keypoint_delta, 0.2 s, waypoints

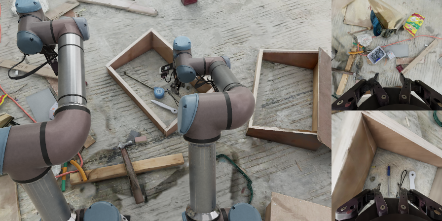R 69 1249 961, 0 100 -1, -55 -1 -84, 51. L -447 969 856, 0 100 0, -51 0 86, 69. Camera 1305, 0 83 56, 100 0 0

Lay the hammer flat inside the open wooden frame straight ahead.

R499474500504500507496500496 L500500500498500504502499496
